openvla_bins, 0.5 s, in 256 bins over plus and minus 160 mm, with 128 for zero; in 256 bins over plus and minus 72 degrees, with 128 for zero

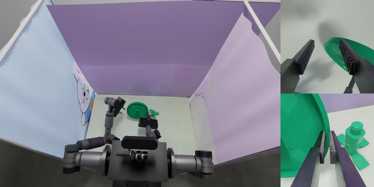R 69 184 1396, 2 -48 88, 98 17 7, 6. L -154 158 1362, 26 35 90, 54 -83 16, 38. Camera 1416, 2 -52 -86

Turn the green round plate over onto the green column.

128 128 128 128 128 128 0 129 116 129 102 133 106 127
